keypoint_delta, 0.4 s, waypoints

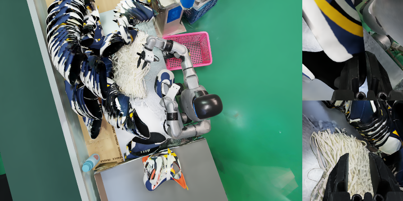R -71 1100 245, -41 47 -78, -89 -38 24, 25. L 128 1172 51, 29 95 13, 88 -21 -44, 9. Camera 1322, 0 100 4, 100 0 0

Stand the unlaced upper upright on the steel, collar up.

R504502500493530524488519521 L496519519481508472496504463
